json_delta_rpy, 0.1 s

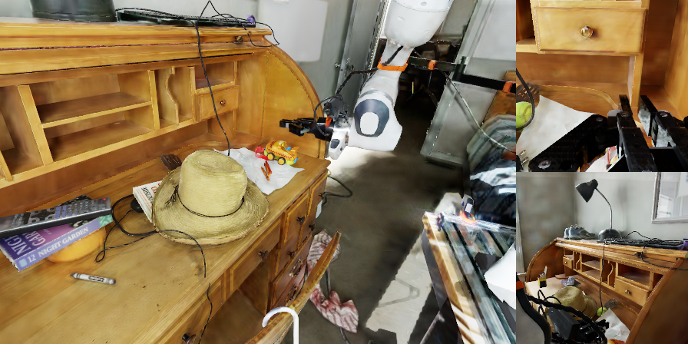R 553 -400 152, 98 -17 -8, -17 -99 0, 12. Camera 385 461 439, 24 -84 -48, -95 -31 6

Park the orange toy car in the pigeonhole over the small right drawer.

{"arm": {"position": {"x": -10.6, "y": -0.7, "z": -8.6}, "rotation": {"roll": 0.0, "pitch": 0.7, "yaw": -0.2}, "grip": 0.63}}
